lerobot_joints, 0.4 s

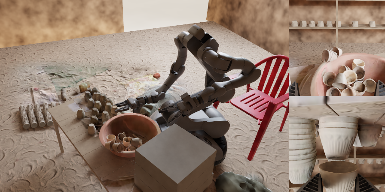R joints -64 -21 -27 -82 -167 -30 20, 565 -162 98, 100 9 -1, -9 100 0, 52. L joints 127 -3 -8 -163 -6 16 -6, 346 249 259, 94 -2 -34, -1 -100 2, 119. Camera 912 1414 1310, -29 -77 -56, -94 35 0
{"right_j1.pos": -64.5, "right_j2.pos": -20.6, "right_j3.pos": -27.0, "right_j4.pos": -82.1, "right_j5.pos": -167.1, "right_j6.pos": -29.8, "right_j7.pos": 20.1, "right_grip.pos": 44, "left_j1.pos": 126.9, "left_j2.pos": -3.0, "left_j3.pos": -7.6, "left_j4.pos": -163.0, "left_j5.pos": -6.2, "left_j6.pos": 16.1, "left_j7.pos": -5.6, "left_grip.pos": 99}

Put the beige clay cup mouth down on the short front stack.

{"right_j1.pos": -64.4, "right_j2.pos": -20.5, "right_j3.pos": -26.9, "right_j4.pos": -82.1, "right_j5.pos": -167.3, "right_j6.pos": -29.6, "right_j7.pos": 20.3, "right_grip.pos": 40, "left_j1.pos": 126.9, "left_j2.pos": -3.0, "left_j3.pos": -7.6, "left_j4.pos": -163.0, "left_j5.pos": -6.2, "left_j6.pos": 16.1, "left_j7.pos": -5.6, "left_grip.pos": 99}
